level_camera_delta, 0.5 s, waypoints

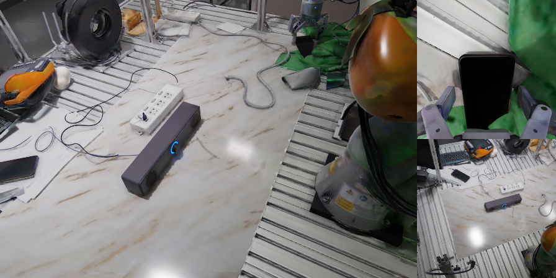R 361 637 1090, 0 100 -4, 100 0 6, 87. Camera 654, -4 74 67, 100 5 0

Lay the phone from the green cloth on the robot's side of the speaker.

R500510500500500500501
